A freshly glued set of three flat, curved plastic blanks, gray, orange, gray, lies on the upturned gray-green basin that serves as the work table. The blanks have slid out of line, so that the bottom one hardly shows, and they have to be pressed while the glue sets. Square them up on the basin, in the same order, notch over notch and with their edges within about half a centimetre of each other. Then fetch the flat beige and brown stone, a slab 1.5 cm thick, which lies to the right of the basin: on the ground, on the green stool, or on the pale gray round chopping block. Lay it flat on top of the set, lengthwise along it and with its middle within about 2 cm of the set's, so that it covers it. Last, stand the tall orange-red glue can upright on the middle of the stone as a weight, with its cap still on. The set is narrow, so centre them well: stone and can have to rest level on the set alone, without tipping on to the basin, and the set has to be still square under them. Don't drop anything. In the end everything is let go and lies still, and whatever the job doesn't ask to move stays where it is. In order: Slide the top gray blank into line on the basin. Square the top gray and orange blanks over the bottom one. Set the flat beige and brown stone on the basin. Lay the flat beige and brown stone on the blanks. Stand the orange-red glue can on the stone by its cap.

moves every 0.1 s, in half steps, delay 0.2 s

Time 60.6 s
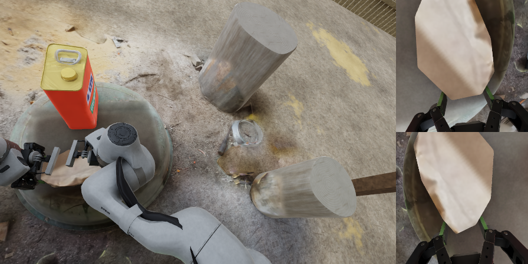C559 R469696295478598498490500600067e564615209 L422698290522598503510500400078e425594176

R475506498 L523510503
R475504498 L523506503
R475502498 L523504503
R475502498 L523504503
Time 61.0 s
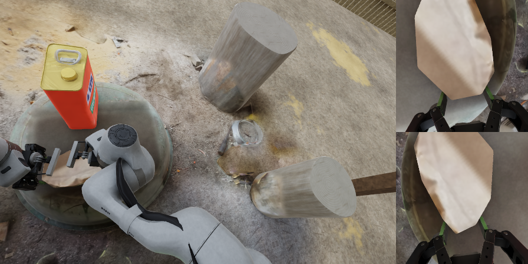C559 R469698295478598498490500600067e564615209 L422700290522597503509500400078e425594176

R475502498 L523504503
R475502498 L523504503
R475502498 L523504503
R475502498 L523504503
R475502498 L523504503
R475502498 L523504503
R475502498 L523504503
R475502498 L523504503
R475502498 L523504503
R475502498 L523504503
R475502498 L523504503
R480502499 L518504501
R484502498 L514502502
R492500499499500506521 L508502501499502496514
R498500500499500504521 L502500500499502496509
R500500500501500504521 L500500500500502498509
R502500498500500500514 L498500500498500500505
R502500498500500500505
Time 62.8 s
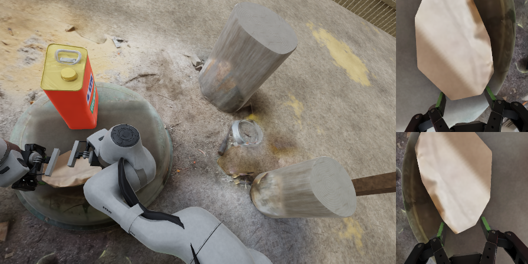C559 R469698295476597498491500600079e565614209 L423700290524597503509501400085e425594176

hold
R506486499 L492486501
R510472501 L488472500
R520458501498500502500 L484454498500496500500
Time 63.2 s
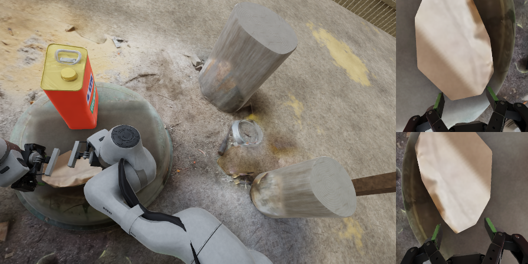C559 R469697295476597498491500600088e565614209 L422700290524597502509500400087e425594176

R524456501 L483446494500492498500
R533464503497500507500 L489438496500484498500
R536470501497498510500 L496432499498476498500
R541474502498498512500 L502430500498472500500
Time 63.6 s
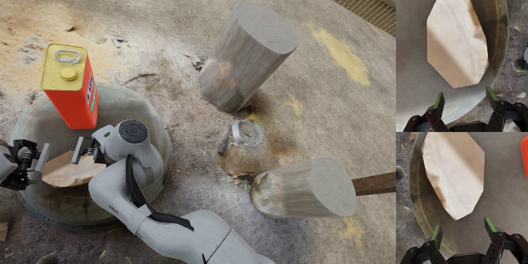C559 R474688296474597498491500600088e568610206 L419689290525597504515500401087e424595172

R541472502500500512500 L499430496500470498500
R531476502499500510500 L499442496500476498500
R531478502499500510500 L499442496500476498500
R535476503498500512500 L502438500500472498500
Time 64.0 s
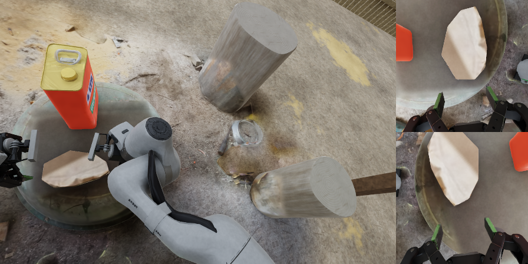C559 R481683297467595497491500600088e573607203 L419676290525596509533500406087e425596167

R533476503497498510500 L502440500500478500500
R535476501499498510500 L502440498500478498500
R533474501499500510500 L503438506500472498500
R533476503499500510500 L505442505502476498500
